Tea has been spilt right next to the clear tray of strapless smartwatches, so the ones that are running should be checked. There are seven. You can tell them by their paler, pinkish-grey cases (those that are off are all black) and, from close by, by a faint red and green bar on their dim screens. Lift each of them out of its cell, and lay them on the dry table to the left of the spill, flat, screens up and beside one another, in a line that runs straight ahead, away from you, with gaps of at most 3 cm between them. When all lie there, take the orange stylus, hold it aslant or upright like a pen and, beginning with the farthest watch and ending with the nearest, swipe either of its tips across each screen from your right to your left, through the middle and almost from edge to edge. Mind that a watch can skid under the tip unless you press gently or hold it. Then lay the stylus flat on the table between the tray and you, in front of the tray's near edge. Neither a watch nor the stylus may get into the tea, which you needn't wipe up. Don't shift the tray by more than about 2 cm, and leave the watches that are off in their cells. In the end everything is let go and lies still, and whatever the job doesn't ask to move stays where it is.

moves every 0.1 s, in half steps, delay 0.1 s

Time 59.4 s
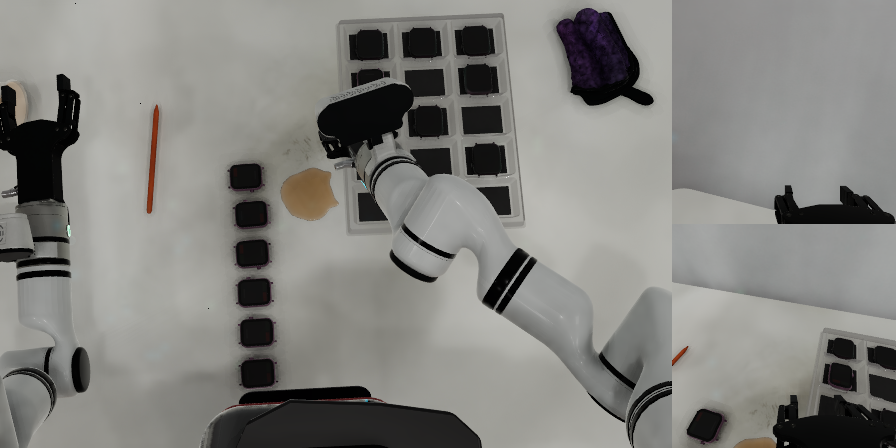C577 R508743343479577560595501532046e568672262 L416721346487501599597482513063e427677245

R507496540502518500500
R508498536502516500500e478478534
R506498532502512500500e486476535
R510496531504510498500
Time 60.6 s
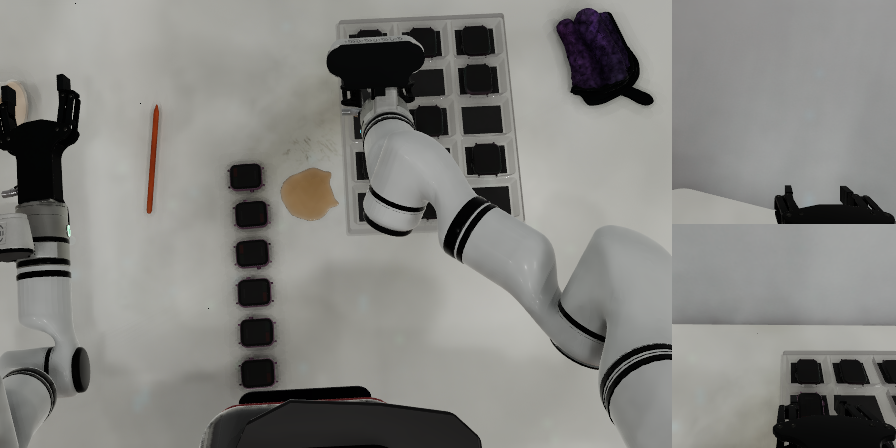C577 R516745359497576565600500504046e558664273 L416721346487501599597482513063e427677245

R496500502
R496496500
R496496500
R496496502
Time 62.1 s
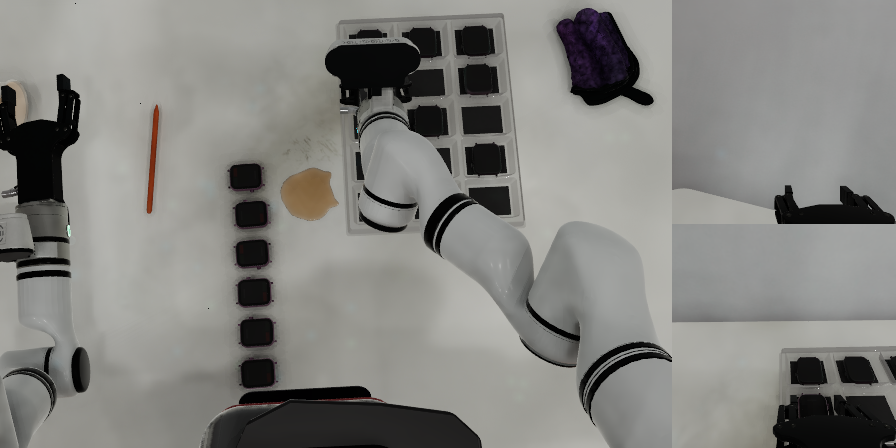C577 R516751362498575566600500503046e551663274 L416721346487501599597482513063e427677245

R498512500e493490509
R502504504500500500480
R502502502500500500480
R500500500500500500488
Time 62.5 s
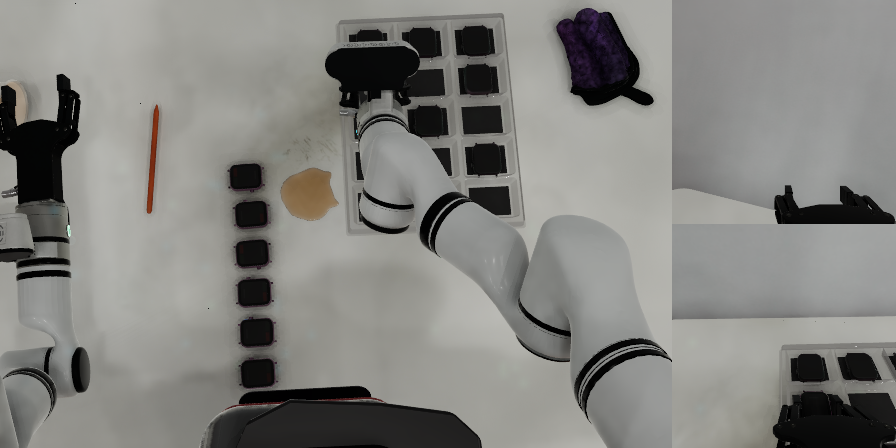C577 R516752362498576566600501503037e550662274 L416721346487501599597482513063e427677245

R502500498500500500490
R502500498500500500490
R502502500500500498490
R504490500
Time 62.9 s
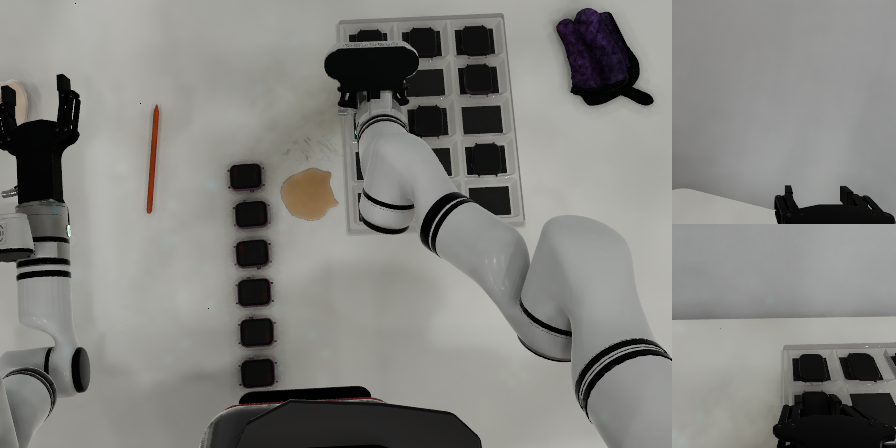C577 R516752362498575566600501503036e550662274 L416721346487501599597482513063e427677245

R498478500
R500458496500496502490
R503444488500494502490
R506466464500486502490
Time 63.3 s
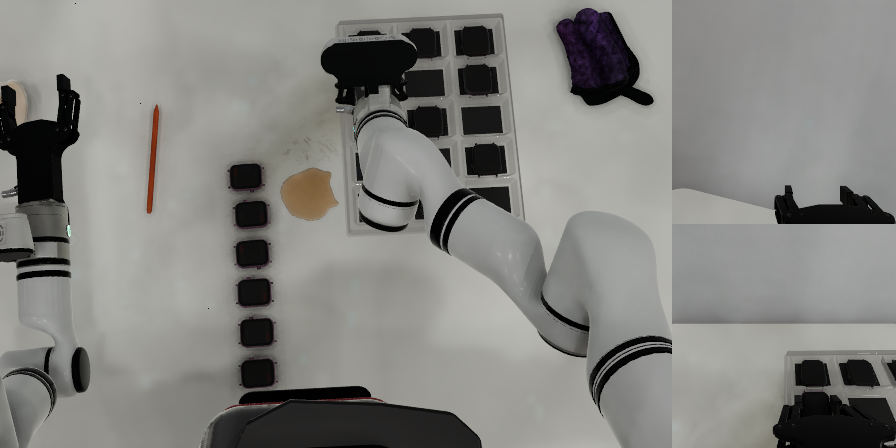C577 R514747361497576565600501505036e554662275 L416721346487501599597482513063e427677245

R506492439500478502490e587508488
R508504437498480502490e577504487
R508500443498478502490
R504500436500474502490
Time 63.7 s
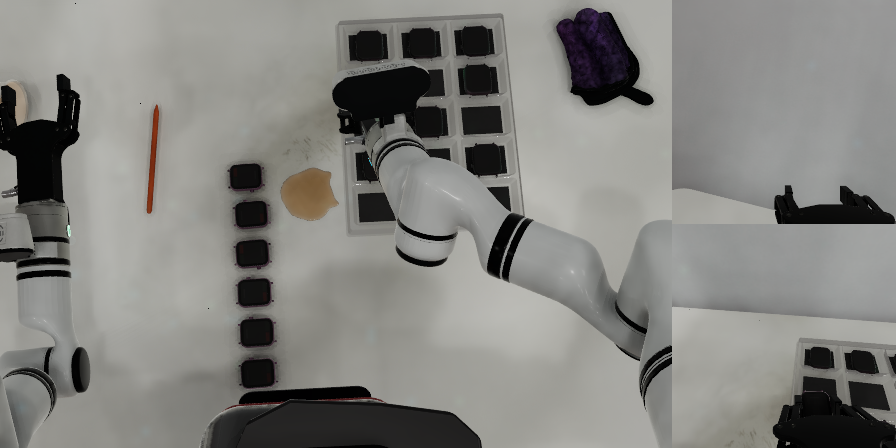C577 R513743349485576564598503520036e571663273 L416721346487501599597482513063e427677245

R502502440500478504490
R502502442498478504490
R500500434498474502490
R500500440498478502490e546502467
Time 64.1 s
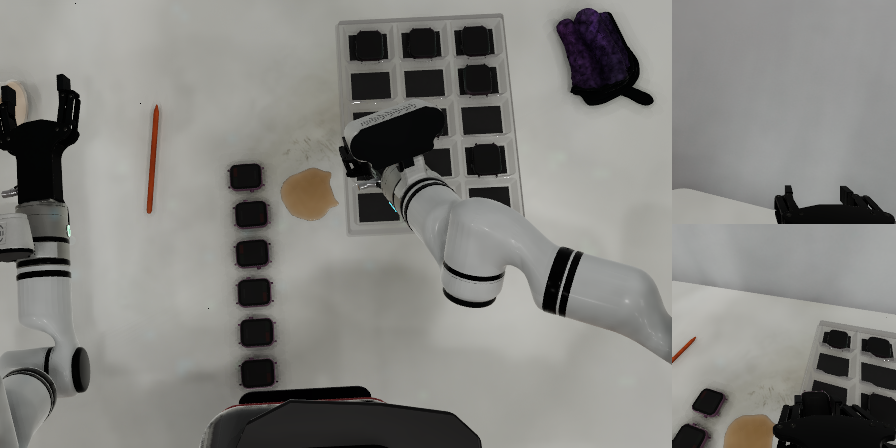C577 R512743338473575560593505536036e582664269 L416721346487501599597482513063e427677245

R496500440498478502490e542504465
R491500432498476504490
R492502438498476504490
R490500443498476502490
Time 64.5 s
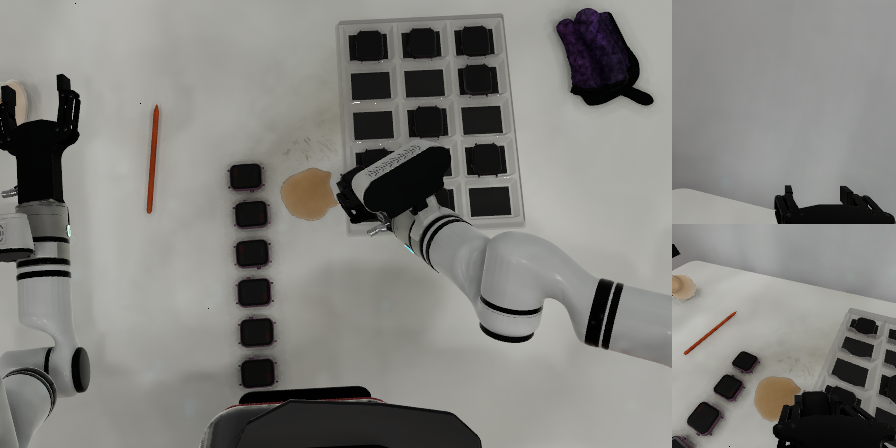C577 R510743322460575552584508554036e592663263 L416721346487501599597482513063e427677245

R486498437498474502490
R482498443498478504490e521494487
R482500445498478502490e517496489
R476500436496474502490
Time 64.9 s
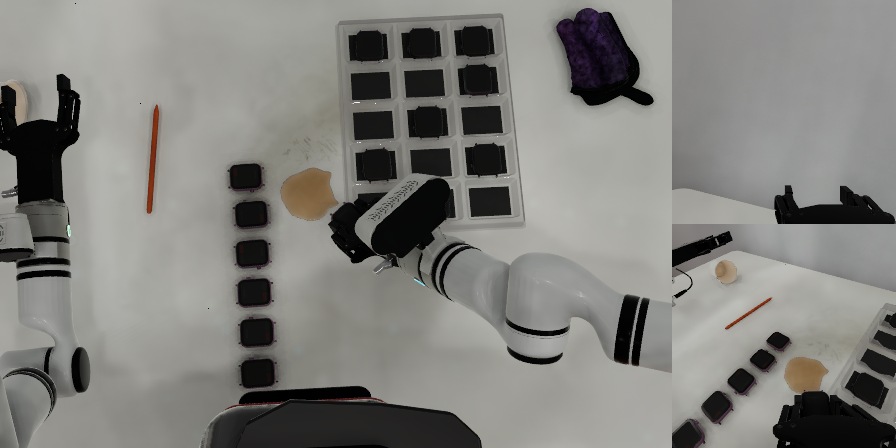C577 R507743310450575543573509568036e597661262 L416721346487501599597482513063e427677245

R476498441496476504490
R474496448498476502490
R470498440498474502490
R470496444498476502490e500500502
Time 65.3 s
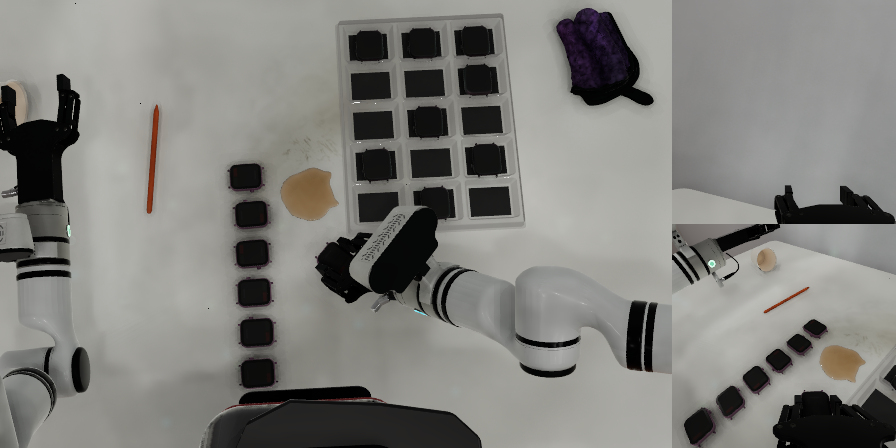C577 R502744297442575531559512580036e598658263 L416721346487501599597482513063e427677245

R472496446498476502490e498500502
R468498438494476504490
R468496442496476504490
R470496446498476502490
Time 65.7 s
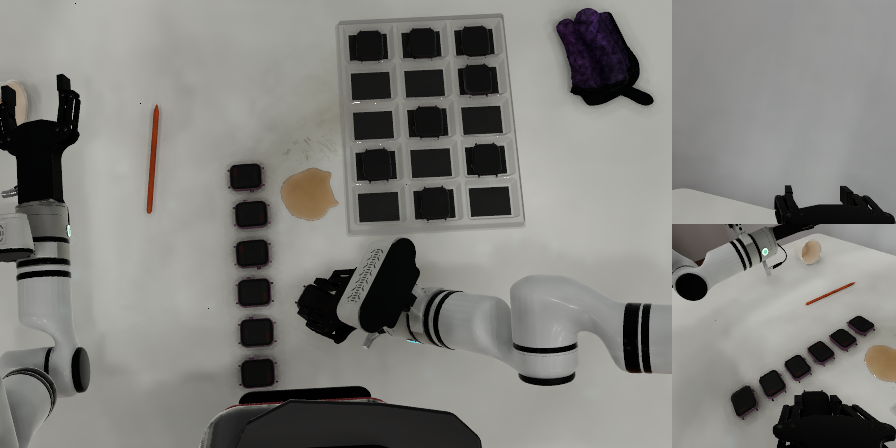C577 R497744286437575520545515588036e597658265 L416721346487501599597482513063e427677245

R470498440498472500490
R468496444496476502490e481502515
R466496446498476502490e479506511
R468500436494476502490
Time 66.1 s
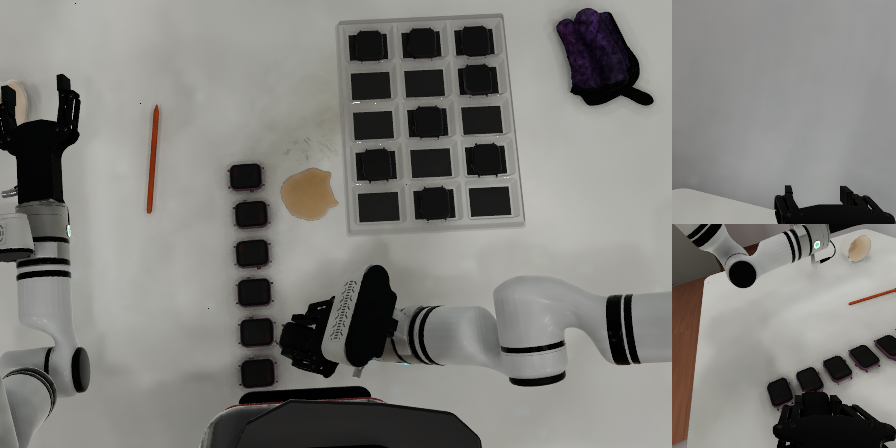C577 R491743273434575506526516595036e593656271 L416721346487501599597482513063e427677245

R470498442496476502490
R468496448498476502490
R468498438498472500490e459500523
R468496442496474500490e463504515
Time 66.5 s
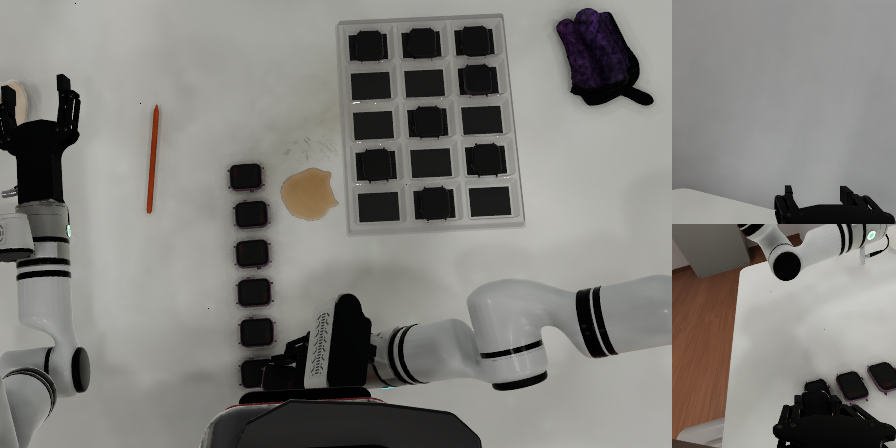C577 R485744261434574492509519598036e586655276 L416721346487501599597482513063e427677245

R469514454494484500490
R467532464496484500490
R478536473498488500490
R485530493
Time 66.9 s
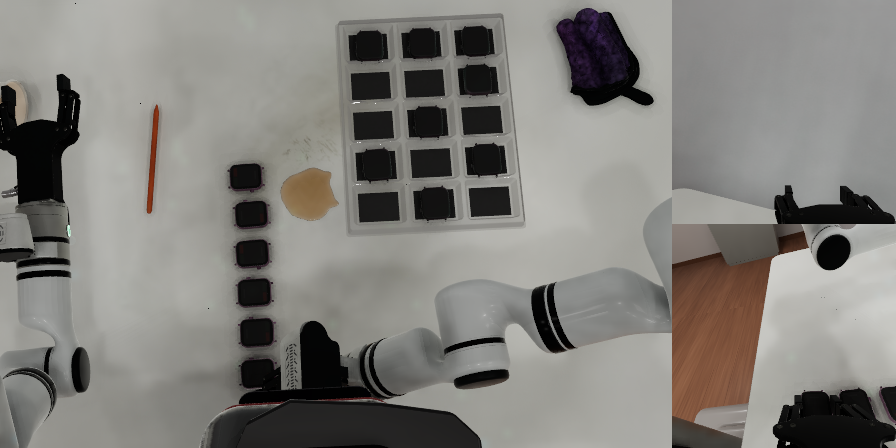C577 R480748252436574481495521598036e578657278 L416721346487501599597482513063e427677245

R496520496498502500514
R498506496498504500510
R496498496500500502506
R498498496
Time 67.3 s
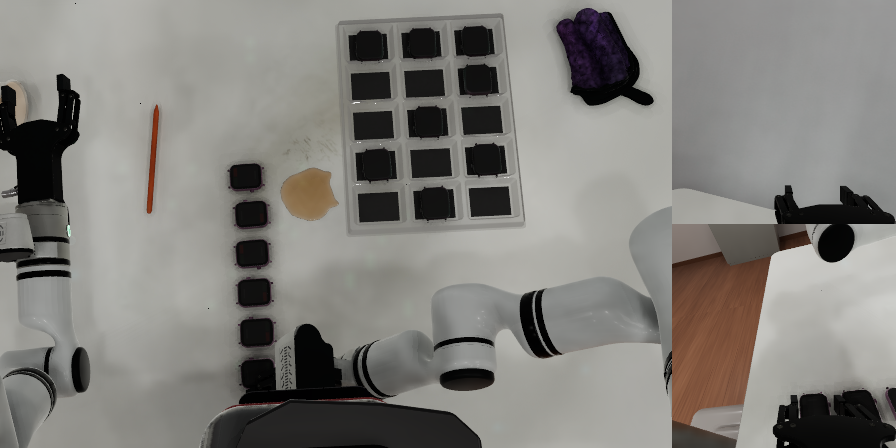C577 R479751252436574481495521598045e576659276 L416721346487501599597482513063e427677245

hold
hold
R502482502
R504464506
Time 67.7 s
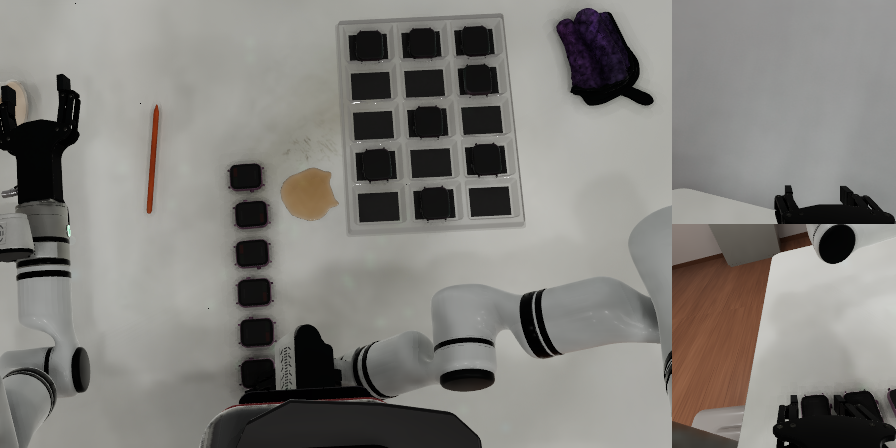C577 R479751252435574481495521598045e576659276 L416721346487501599597482513063e427677245

R524458524500508500500
R547466539502514498500e577504459
R549478537502512498500e571510453
R554490528498516496500 L505504492496502500475
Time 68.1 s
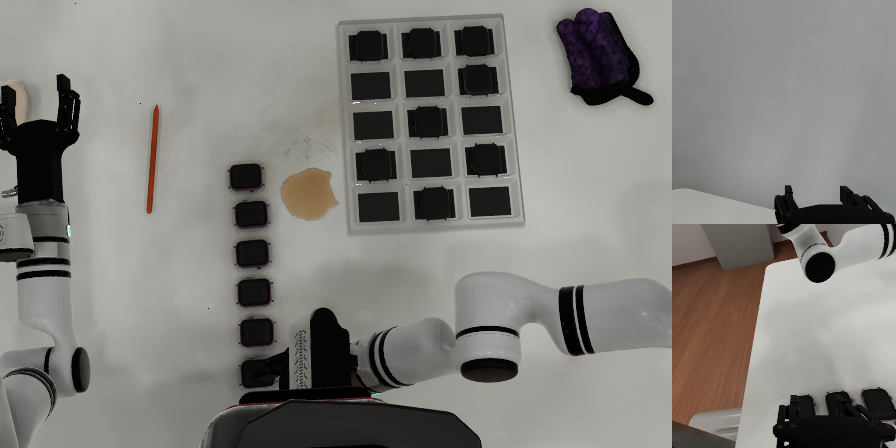C577 R483743257434574485499519598045e586658273 L416721346487501599597482513063e426677244

R559492538502520498500 L511510483492504501475
R561492546504520498500 L501512478492502501485
R563494544502520498500 L502514474490502503500
R561490546504520498500e553490450 L512518471488504503500
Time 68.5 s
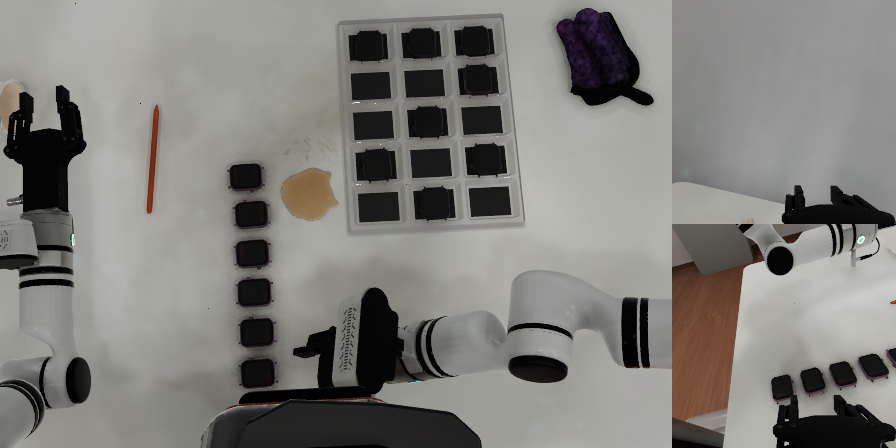C577 R494741265434575494512518598045e598656265 L419722343490506599598483511038e419675240

R563490546504520498500e550490446 L510518469488504503500
R563492538500520498500 L510518469488504503500
R563492542502520498500 L512518469486504503500
R561488546504520498500 L510520469486504503500
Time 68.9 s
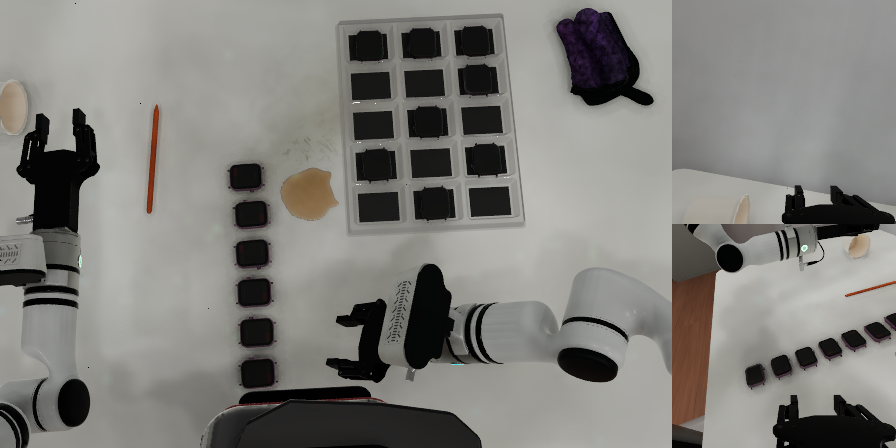C577 R505739273435576503523516596045e606654258 L422725338493513599599486509038e413673236

R563490544502520498500 L510520469488504503500e479494463
R561490544502520498500 L510518469488504503500e483494463
R561490546504520498500e528478468 L516520467486506503500
R561490544504518498500e524480466 L514518469486504503500
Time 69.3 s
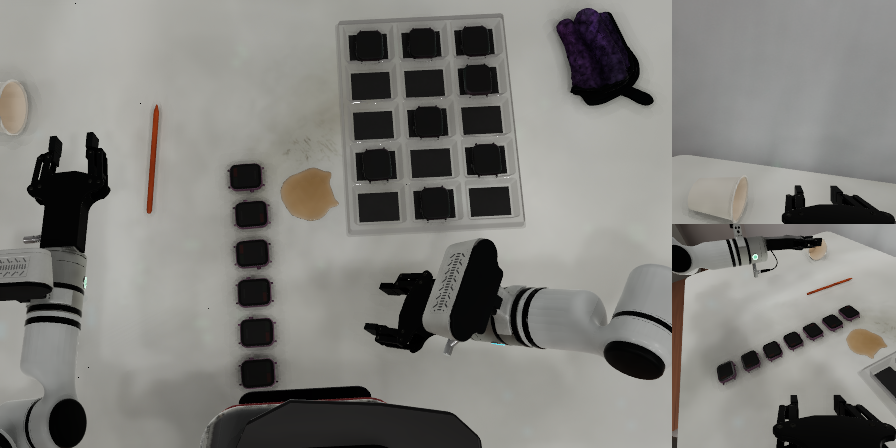C577 R518736284437576516538513592045e614647253 L426729331496522597599489506038e408672229

R563492540502520498500 L512518469488504503500
R563490542500520498500 L514520469488504503500
R561490542502520496500 L514520469486504503500
R563490548504520496500e515478481 L516518469488504503500
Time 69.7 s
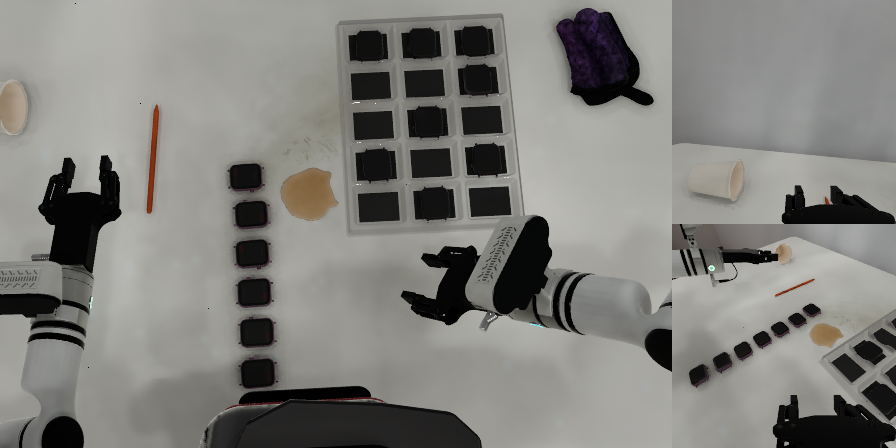C577 R528734291440576524549512586045e618643248 L429732326498530595600492504038e405670225

R561492540502518496500 L514518469488504503500
R565492544502520496500 L516520469486504503500
R563490546502520496500 L514518469486502503500e498496468
R563490544502520496500 L514518467488502503500e502498466
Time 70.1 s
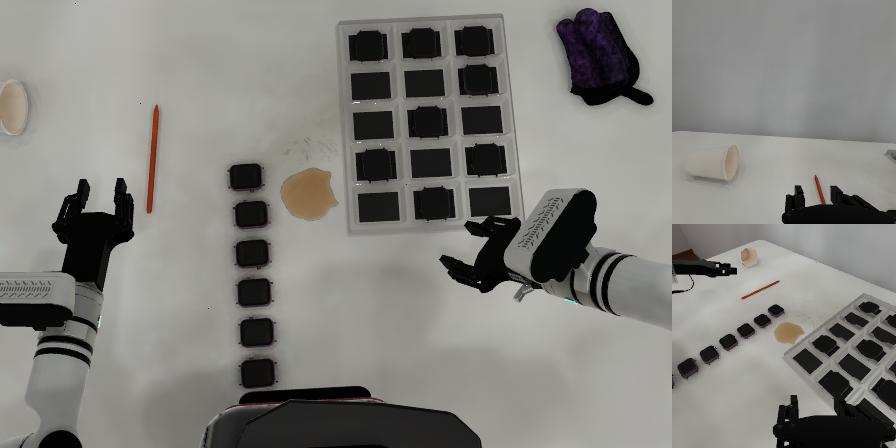C577 R540732300446577533560508579045e621639245 L433735320501538593600495501038e403668221

R563488546502518498500 L516520467488502503500
R563490544502520498500 L518520469488504503500
R565488548504520496500e504500478 L516518469488504501500
R561490542502518496500e503504478 L512516471488502503500
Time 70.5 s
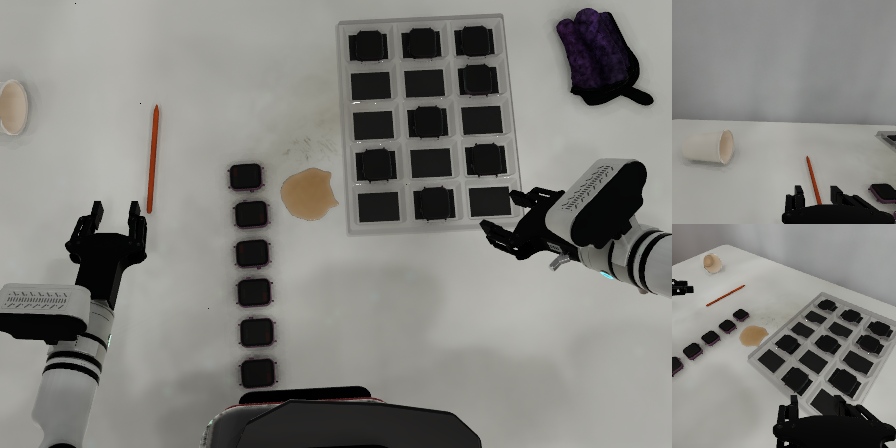C577 R554729311453577543572505569045e622634244 L437739313502546589600498499038e404668215

R560498534498520496500 L512514475490502503500
R559492540500520496500 L512514477490502501500
R557490540502518496500 L507508485
R548494533502514496500 L502502496
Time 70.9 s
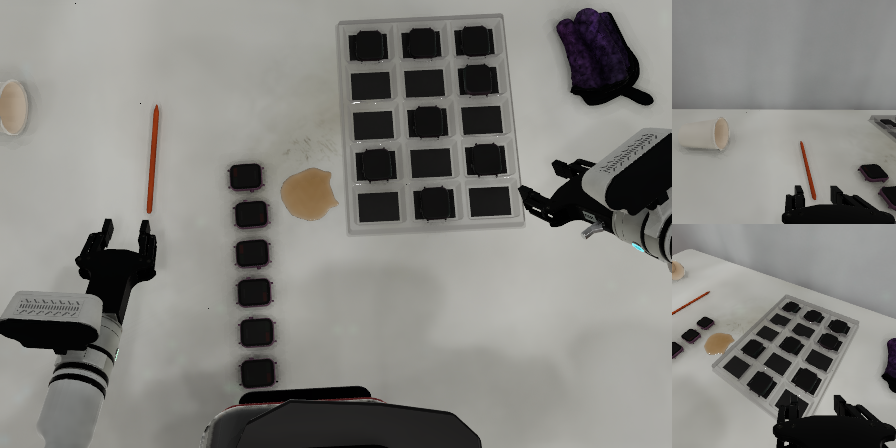C577 R564728319460578548580504560045e623634241 L439741308503552585600500497038e403667213

R540494525502512498500
R534494522500510498500
R527494518500508498500
R515496513 Le505502492
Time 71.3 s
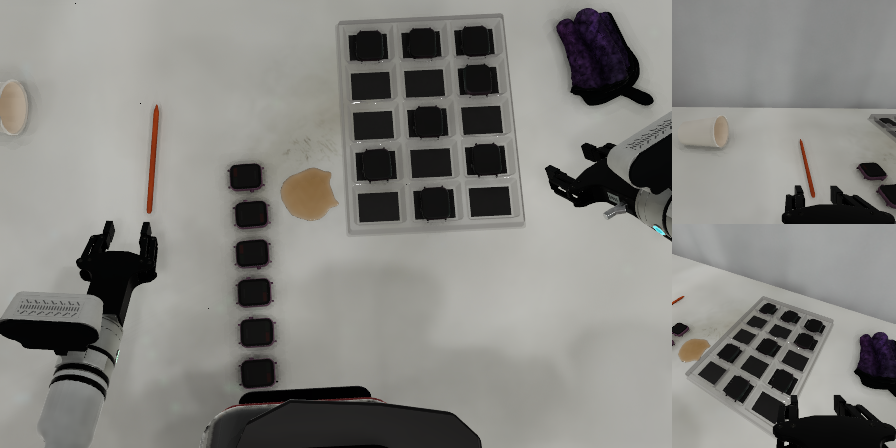C577 R573727324467579552585502552045e623633241 L439742308503553585600500497038e403667212

R511496511502504500500 Le505502492
R513496511
R515496511500504498500
R515496511
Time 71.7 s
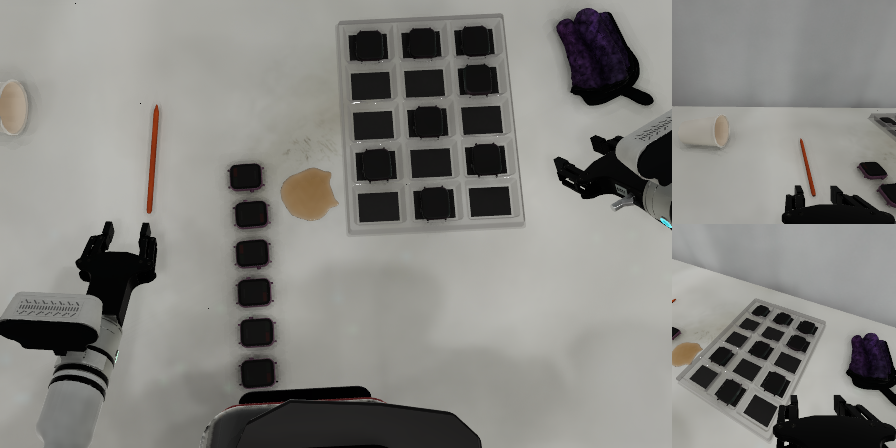C577 R575726326468579553587501550045e623633242 L439742308503553585600500497038e404667212

R513496513502504498500
R515496513e500508494
R508498505
hold
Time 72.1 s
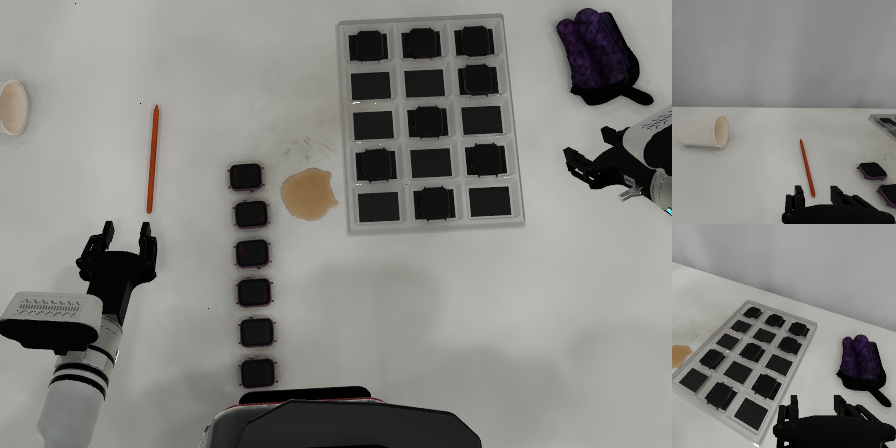C577 R578725329471579554588500548045e623633242 L439742308503553585600500497038e404667211

hold
hold
hold
L503508514500500500482
L506516528500500500482
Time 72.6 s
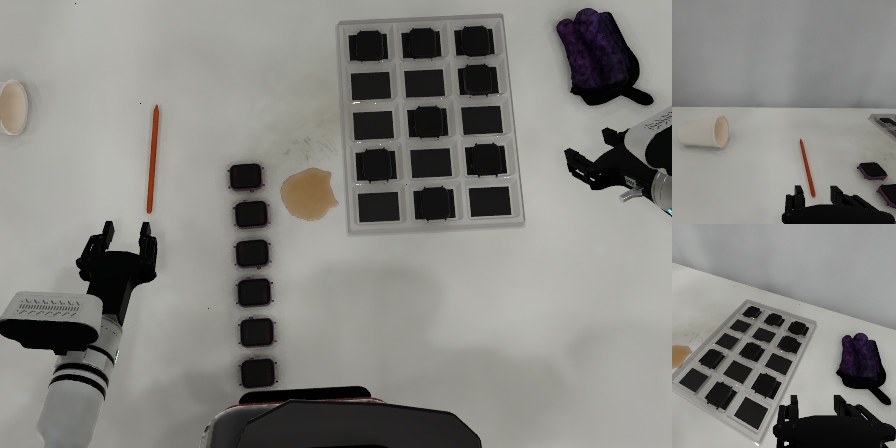C577 R578725328471579554588500548045e623633242 L439742308503553585600500497035e404668212

L513524545502498500489
L518530559
L517518539
L514518535
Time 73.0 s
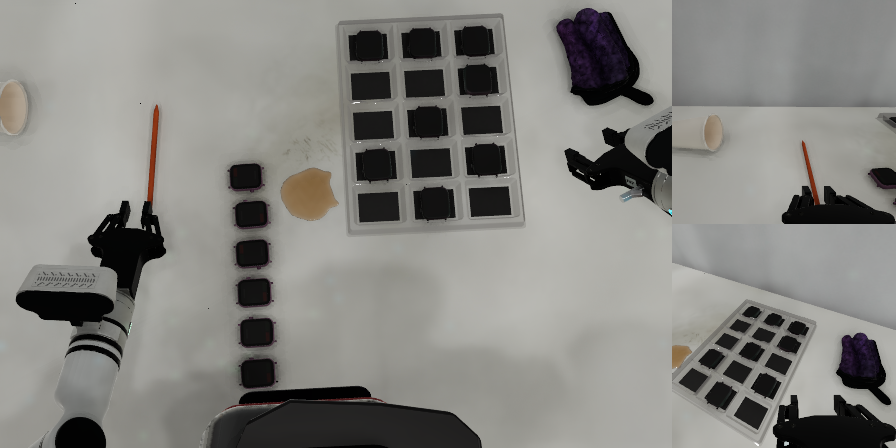C577 R578725328471579554588500548045e623633242 L440747316501553585600501498021e408671218

L511530543
L513526539
L512522525
L505522516
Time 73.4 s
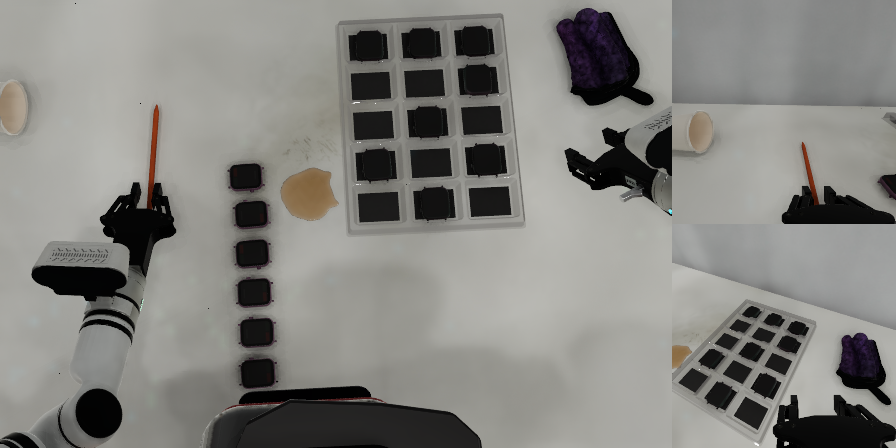C577 R578725328471579554588500547045e623633242 L442753324502553585600500498021e413675226

L507520514
L504514506498502500480
L504512498496502500480
L504512494496500498492
